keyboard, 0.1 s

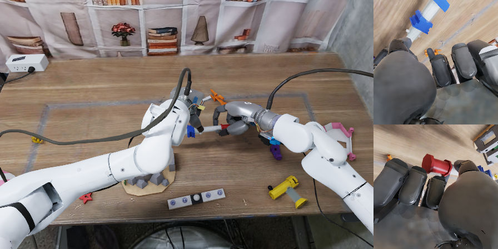R 94 739 497, -50 86 -6, 8 -2 -100, 15, tips -44 -152 230, -44 -175 231, -14 -138 140, 5 -143 133, 21 -150 124. L 32 692 490, 1 100 0, -12 0 99, 36, tips -67 146 221, -66 190 221, -32 150 130, -10 154 129, 2 168 110. Camera 875, 0 82 57, 100 0 0

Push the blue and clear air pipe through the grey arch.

R> x8 L> d1 f8 s1 k2 e1 l1
